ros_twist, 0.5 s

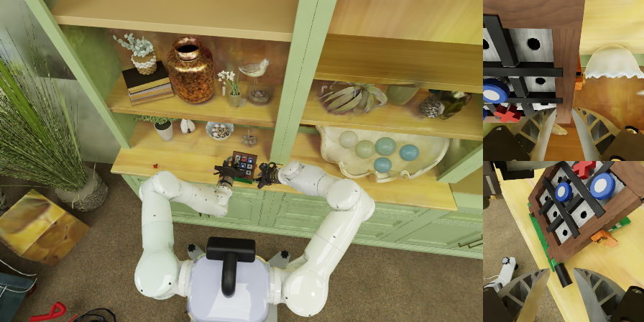R 537 -78 79, 35 54 -77, 84 -54 0, 24. L 618 52 119, 97 -14 -20, 15 99 1, 15. Camera -100 -33 1222, 54 3 -84, 7 -100 1

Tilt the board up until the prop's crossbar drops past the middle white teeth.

right_twist: {linear: {x: 0.000, y: 0.000, z: 0.000}, angular: {x: 0.00, y: 0.00, z: 0.00}}
right_gripper: {position: 0.024}
left_twist: {linear: {x: 0.014, y: 0.000, z: -0.010}, angular: {x: 0.01, y: 0.15, z: -0.01}}
left_gripper: {position: 0.000}
